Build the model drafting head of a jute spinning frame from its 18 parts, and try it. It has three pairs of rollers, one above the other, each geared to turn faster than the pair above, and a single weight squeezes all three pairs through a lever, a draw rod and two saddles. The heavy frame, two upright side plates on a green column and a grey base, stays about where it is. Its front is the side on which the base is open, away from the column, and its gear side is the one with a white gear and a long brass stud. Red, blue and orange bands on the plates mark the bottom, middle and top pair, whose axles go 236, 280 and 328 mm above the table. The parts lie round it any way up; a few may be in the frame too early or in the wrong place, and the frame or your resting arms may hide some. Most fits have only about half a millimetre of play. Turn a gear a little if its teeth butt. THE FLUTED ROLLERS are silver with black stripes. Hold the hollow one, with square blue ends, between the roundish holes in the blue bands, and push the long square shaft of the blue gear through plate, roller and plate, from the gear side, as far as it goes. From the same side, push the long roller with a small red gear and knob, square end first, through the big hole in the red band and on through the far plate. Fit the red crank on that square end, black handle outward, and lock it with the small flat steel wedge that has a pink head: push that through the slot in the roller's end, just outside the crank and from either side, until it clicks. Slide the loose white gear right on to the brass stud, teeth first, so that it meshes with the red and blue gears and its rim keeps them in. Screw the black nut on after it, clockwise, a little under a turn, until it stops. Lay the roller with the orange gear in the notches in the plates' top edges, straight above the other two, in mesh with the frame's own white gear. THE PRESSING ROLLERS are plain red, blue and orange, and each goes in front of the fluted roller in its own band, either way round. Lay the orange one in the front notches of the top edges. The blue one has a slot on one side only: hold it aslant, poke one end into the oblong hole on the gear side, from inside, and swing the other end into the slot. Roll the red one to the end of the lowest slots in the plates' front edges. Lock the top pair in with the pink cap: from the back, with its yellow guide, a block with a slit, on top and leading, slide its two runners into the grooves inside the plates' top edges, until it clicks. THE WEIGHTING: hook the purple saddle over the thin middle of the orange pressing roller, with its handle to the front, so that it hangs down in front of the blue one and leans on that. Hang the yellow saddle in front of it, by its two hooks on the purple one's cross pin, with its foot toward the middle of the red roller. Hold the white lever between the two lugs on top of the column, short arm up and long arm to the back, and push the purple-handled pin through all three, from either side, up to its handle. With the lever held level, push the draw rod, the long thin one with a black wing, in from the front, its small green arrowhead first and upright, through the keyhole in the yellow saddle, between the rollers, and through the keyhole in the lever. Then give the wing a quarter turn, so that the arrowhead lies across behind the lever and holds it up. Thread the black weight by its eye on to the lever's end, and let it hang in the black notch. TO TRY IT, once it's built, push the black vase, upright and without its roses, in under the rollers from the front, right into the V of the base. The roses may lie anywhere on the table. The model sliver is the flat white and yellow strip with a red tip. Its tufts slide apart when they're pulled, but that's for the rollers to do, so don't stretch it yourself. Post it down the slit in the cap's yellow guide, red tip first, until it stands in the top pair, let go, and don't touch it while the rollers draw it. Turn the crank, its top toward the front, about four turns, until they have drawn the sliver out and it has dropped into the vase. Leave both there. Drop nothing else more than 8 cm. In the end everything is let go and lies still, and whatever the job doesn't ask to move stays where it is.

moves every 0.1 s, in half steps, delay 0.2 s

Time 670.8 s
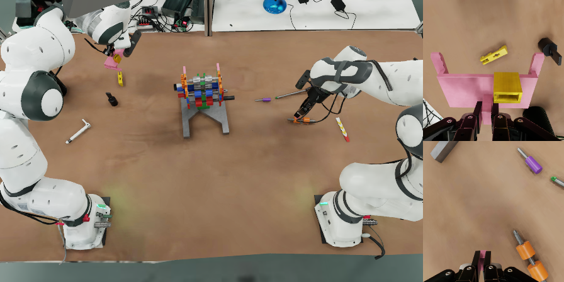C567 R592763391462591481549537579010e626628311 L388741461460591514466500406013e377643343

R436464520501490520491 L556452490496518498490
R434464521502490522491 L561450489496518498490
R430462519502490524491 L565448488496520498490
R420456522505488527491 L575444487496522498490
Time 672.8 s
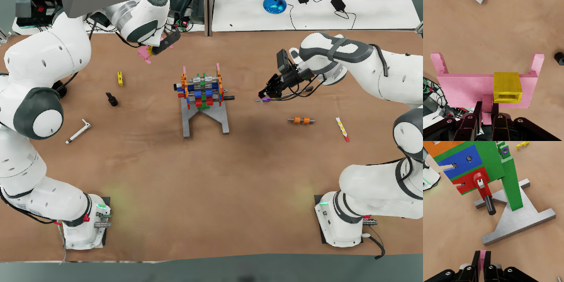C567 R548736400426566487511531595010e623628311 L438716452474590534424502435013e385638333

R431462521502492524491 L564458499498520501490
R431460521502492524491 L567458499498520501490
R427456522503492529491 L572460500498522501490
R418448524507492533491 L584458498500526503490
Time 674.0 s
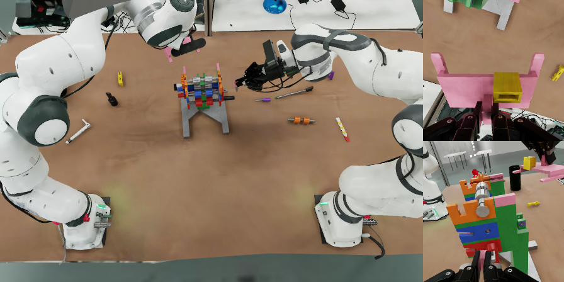C567 R523719404410542490495512599010e623629316 L469705444485589544407502463013e391639331

R457472515501496523491 L568482506501524502490
R466486513499496521491 L560486507501522502490
R473496512498496520491 L555490509504522502490
R475500510497498518491e507516546 L552492509504522502490
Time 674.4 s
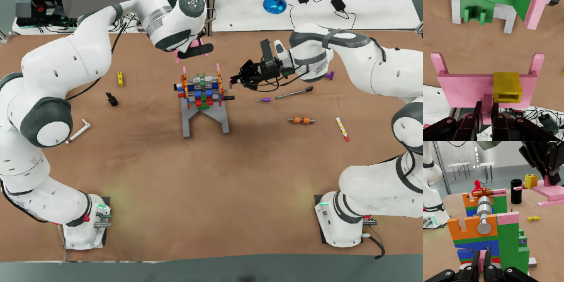C567 R518716404406534491493506600010e623630318 L478704441488588546403501475013e393640331

R478502511497498515491e507516543 L550494507503520500490
R479502509495498512491 L539494509502516499490
R485500510495498509491 L530494508502514499490
R489498512494498508491 L524494506503512500490
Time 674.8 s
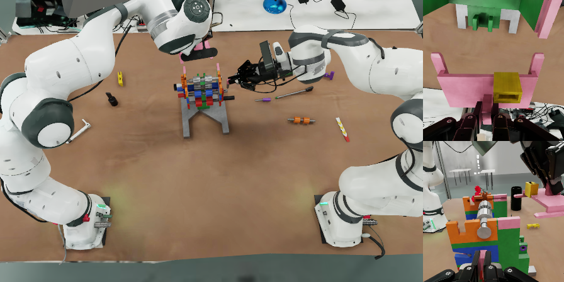C567 R516716404405530492492503600010e624630320 L483704439492587548402500483013e394640331

R492498512494498508491 L520496502501512502490
R492498512492498506491 L517496499501510502490
R492498512491498508491 L515494496501510502490
R492498512491498508491 L513490497503510500490
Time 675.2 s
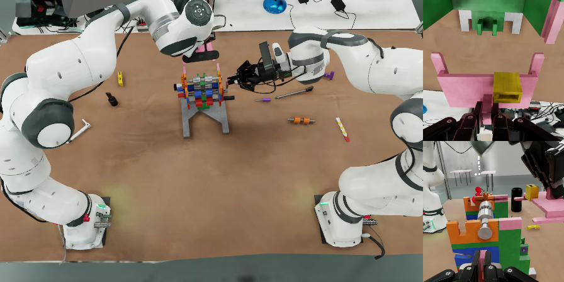C567 R515716404405529492492502600010e624631320 L486705437493587549401500486013e394640331

R491498510491498508491 L508488501502508499490
R491498510491498508491 L504484505502506499490
R491498510492498506491 L501482507
R489498512492498506491 L501482510
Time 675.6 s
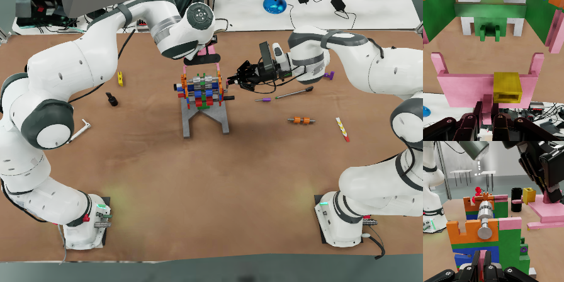C567 R515716404405529492492502600010e624631320 L487706436494587549401500488013e394640330

R489498512492498506491 L501484510
R490498513492498506491 L501484510
R490498513492498506491 L501484510
R492498512492498506491 L501484510
R492498512492498506491 L501484510
R492498512492498506491 L501486510
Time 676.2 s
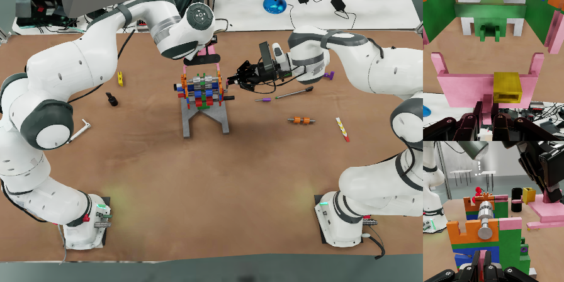C567 R515716403405529491492502600010e624631320 L487705436494587549401500489013e394639330

R492498512492498506491 L499490508
R492498512492498506491 L501494507
R492498512492498506491 L502498506
R492500509494498505491 L504498505
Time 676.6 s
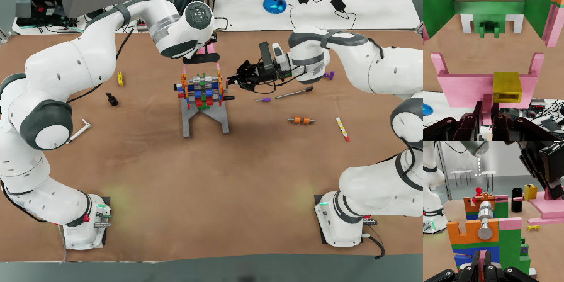C567 R515716404404528491491503600010e624631321 L487704437495586550400500490013e394639330

R495500507494500502491 L504498505
R497500503 L504500505
L504498505
R497498500 L504498505
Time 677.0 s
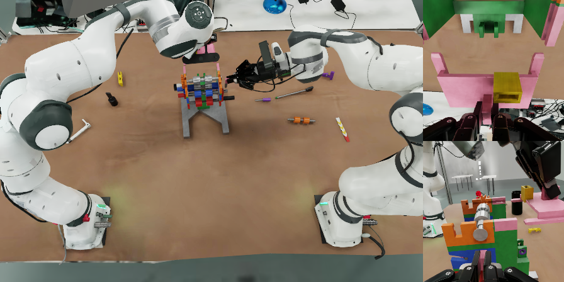C567 R515717405404525490491505600010e625632324 L487703437495586550400499490013e394639330

R496498498 L504498505
R499498498 L504498505
L504498505
L503500503
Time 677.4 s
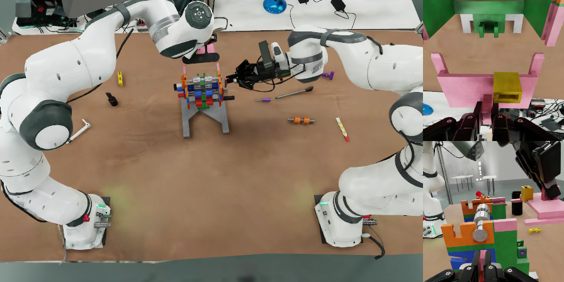C567 R514716405404525490491505599010e625632324 L487703437495586550400499490013e394639330

L504500502
L506502501
L504502499
L506502498
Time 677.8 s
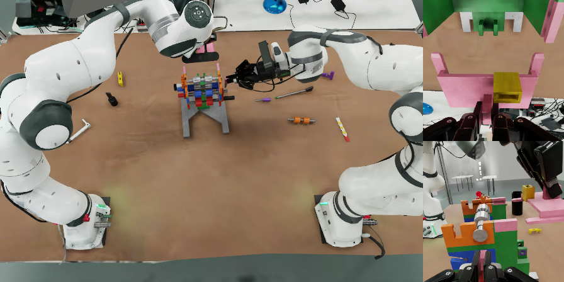C567 R514716405404525490491505599010e625632324 L487703437495586550400500490013e394639330

L506504498
L506504498
L506504498
L506504498
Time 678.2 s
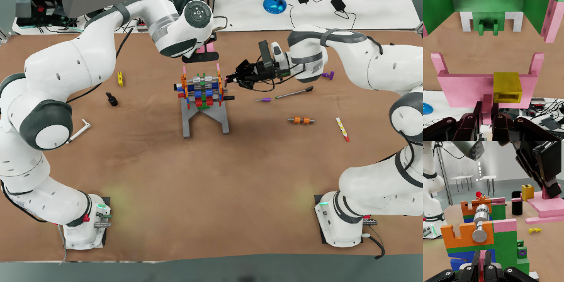C567 R514716405404525490492506599010e625632324 L487703437495586550400500490013e394639330

R500506497 L506504498
R500510500500498497491 L506504498
R500516500502496496491 L506504498
R498520501 L504502499
R498518504 L506502501
R497514505 L504502502
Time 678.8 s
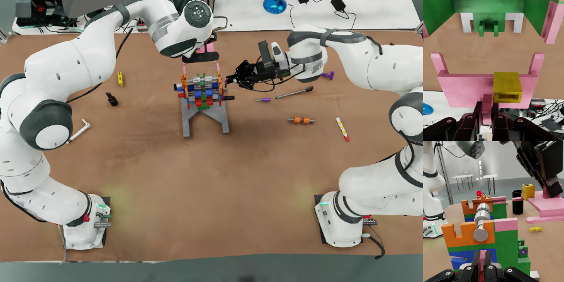C567 R514717405404526489490505599010e625632324 L487703437495587550400500490013e394639330

R498512507 L504502502
R498510507 L504502502
R498510507 L504502502
R498510507 L503504500
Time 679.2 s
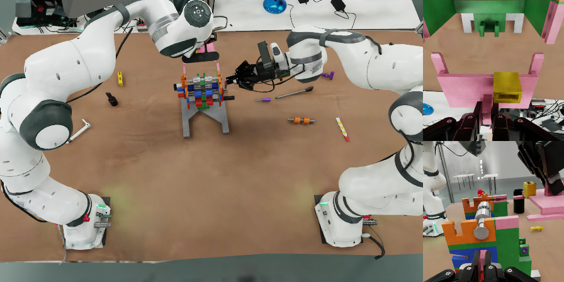C567 R514717405404526489490506599010e625632325 L487703437495587550400500490013e394639330

R498510507 L503504500
R498508504 L503504500
R498508504 L503504500
R498506504 L503504500
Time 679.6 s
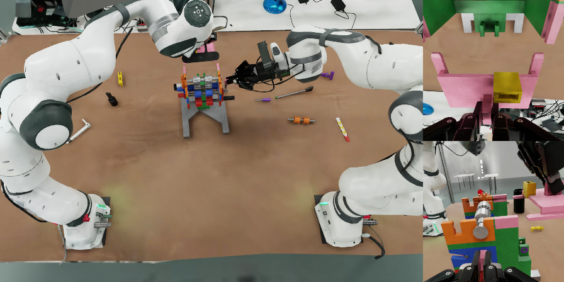C567 R514718405404527489490506599010e625633325 L487703437495587550400500490013e394639330

R498506504 L503504500
R500504503 L501504502
R500504503
R500504503
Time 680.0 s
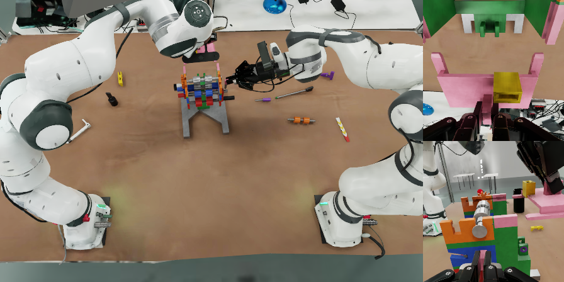C567 R514718405404527489490506599010e625633326 L487703437495587550400500490013e394639330

R500504503
R500504503
R498504501
hold
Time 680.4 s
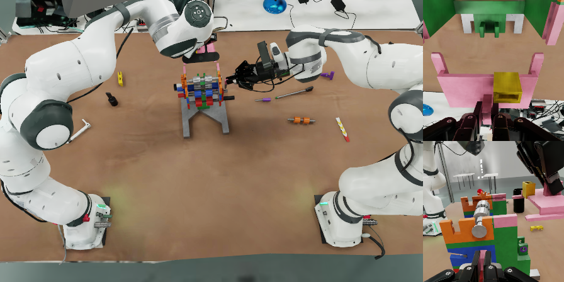C567 R514718405404527489490506599010e625633326 L487704437495587550400500490013e394639330

hold
R499508498
R499512498
R499512498
R499508498
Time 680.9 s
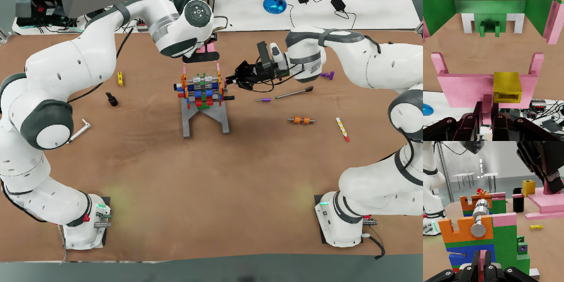C567 R514719405404527489490506599010e625633327 L487703437495587550400500490013e394639330

R500506500
hold
hold
hold
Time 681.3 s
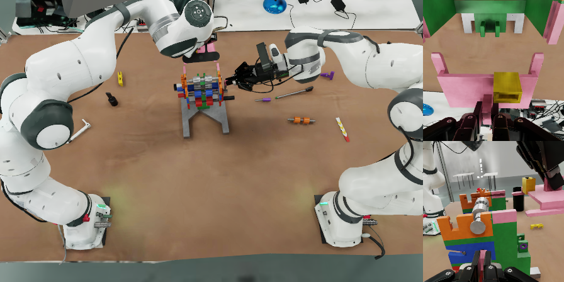C567 R514720405404527489490507599010e625633327 L487703437495587550400500490013e394639330

hold
hold
hold
hold
hold
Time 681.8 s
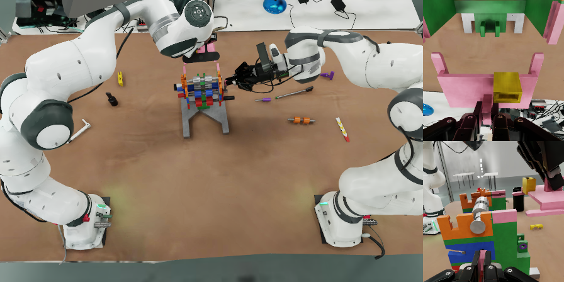C567 R514720405404527489490505599010e625633327 L487703437495587550400500490013e394639330

hold
R502504499
R502508499
R502508499
R502506499
hold
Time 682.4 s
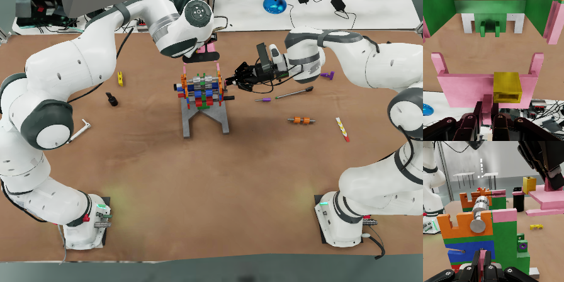C567 R514721405404527489490505599010e625634328 L487703437495587550400500490013e394639330

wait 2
R500504497
R500508497
R500508497
R500508497
R500508497
R500508497
R500508497
R500508497
R500508497
R500508497
R500508497
R500508497
R500508497
R500508497
R500508497
R502512496
R502516493499500498491
R503516495
R502516493
R502516493
R502516493
R502516493
R502516493
R502516493
R502516493
R502516493
R502516493
R502516493
R502516493
R502516493
R501508494
R499500496
R499502496
R499504496
R499508496
R500510497
R500514497
R500516497
R500516497
R500516497
R500516497
R500516497
R500516497
R500516497
R500516497
R500516497
R500516497
R500516497
R500516497
R500516497
R500516497
R500502497
R500490497
R500490497
R500490497
R500490497
R500490497
R500490497
R500490497
R500490497
R500490497
R502490499
R503492500
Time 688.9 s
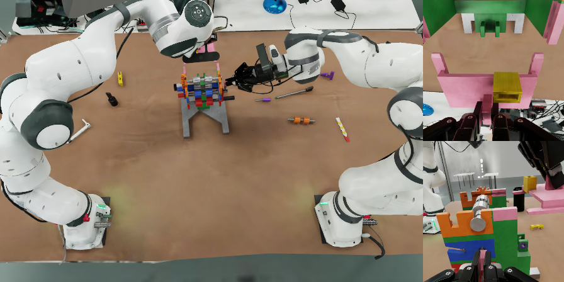C567 R514721405404527488490505599010e625634328 L487703437495587550400500490013e394639330

R502494499
hold
hold
hold
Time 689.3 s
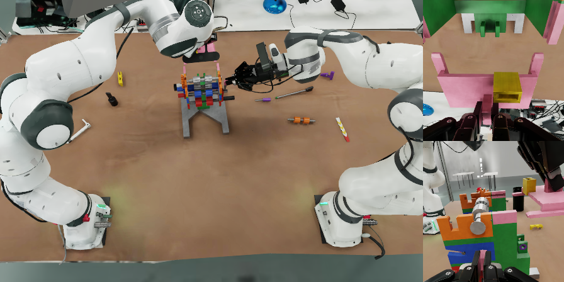C567 R514720405405528489490505599010e625633327 L487703437495587550400500490013e394639330

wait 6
R502502499
R502506499
R500508500
R501510502
R501512502
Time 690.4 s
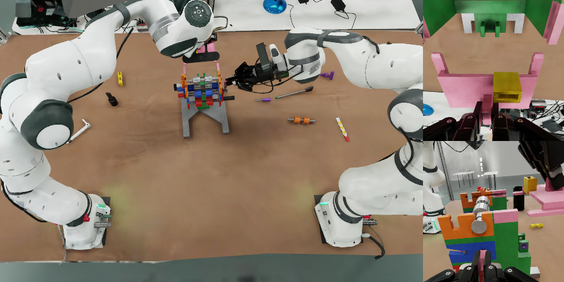C567 R514720405405528489490506599010e625633327 L487703437495587550400500490013e394639330

R500512503
R501514504
R499516506
R499514506
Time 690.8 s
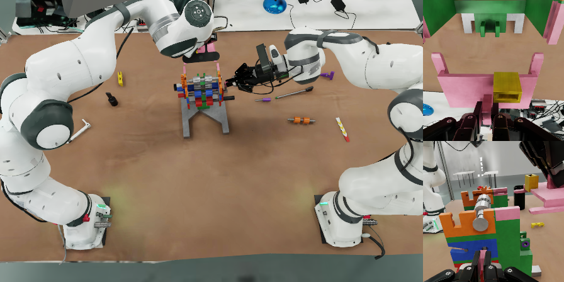C567 R514721404405528488490506599010e625633327 L487703437495587550400500490013e394639330

R499514506
R499514506
R499514506
R499514506
R499514506
R499514506
R499514506
R499514506
R499514506
R499514506
R499514506
R499514506
R501510507
R501504507
R501504507
R501504507
R501504507
R501504507
R501504507
R501506507
R501504504
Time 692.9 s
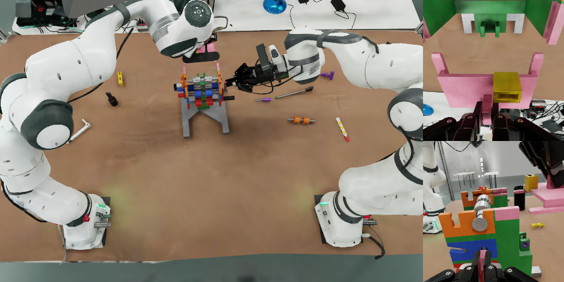C567 R514721405405528488489506599010e625634328 L487703437495587549400500490013e394639330

R501504504
R503504503
hold
R498494501
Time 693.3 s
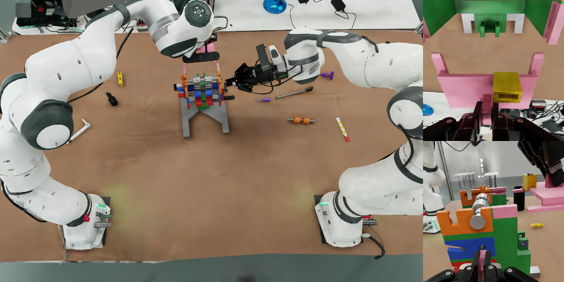C567 R514723405405527488489506599010e626634329 L487703437495587549400500490013e394639330

R498490501
R498490501
R500496500
R500502500
hold
R500508500
R500512500
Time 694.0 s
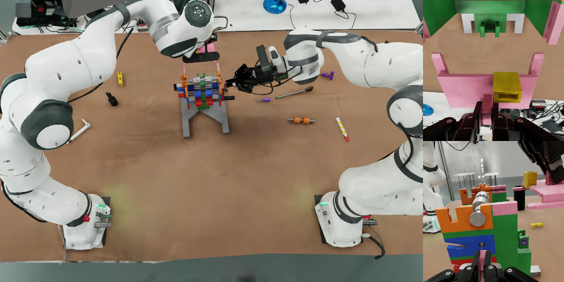C567 R514723405404527488489506599010e626635330 L487703437495587549400500490013e394639330

R499516498
R499520498
R500516500
R500512500
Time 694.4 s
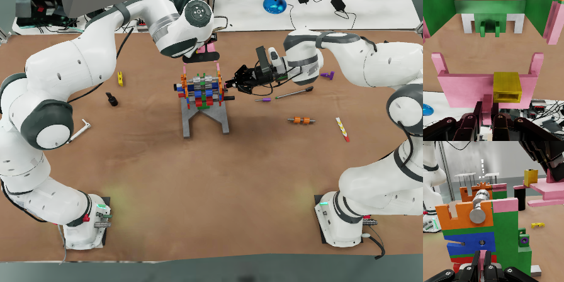C567 R514725405404527488489505599010e626635331 L487703437495587549400500490013e394639330

R500506500
hold
hold
hold
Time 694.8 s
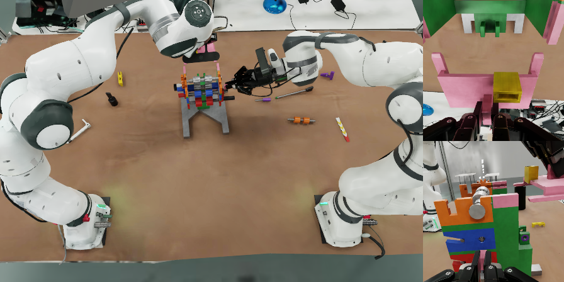C567 R514726405404527488489506599010e626636332 L487703437495587549400500490013e394639330

R500506500
R500510500
R502508499
R502506499
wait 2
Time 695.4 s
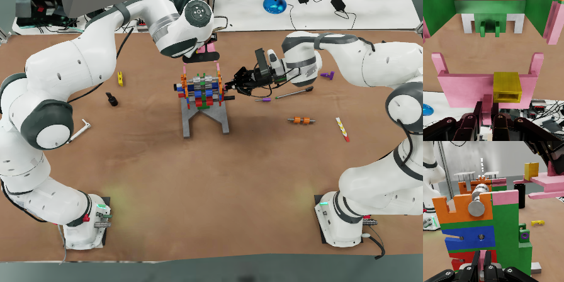C567 R514727405405527488489506599010e626636332 L487703437495587549400500490013e394639330

hold
R503502500
R503504500
R503504500
R503504500
R503504500
R503504500
R503504500
R503504500
R503504500
R503504500
R503502500
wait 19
R503508497
R505514496500500497491
R505516496
R506522495
R506528492499500496491
R506530492499500493491
R506530492499500493491
R506530492499500493491
R506530492499500493491
R506530492499500493491
R506530492499500493491
R506530492499500493491
R506530492499500493491
R506530492499500493491
R506530492499500493491
R506530492499500493491
R506530492499500493491
R506530492499500493491
R506530492499500493491
R506530492499500493491
R506530492499500493491
R505514496500500497491
R500500500500500500491
hold
hold
R500500500500500500521
R500500500500500500521
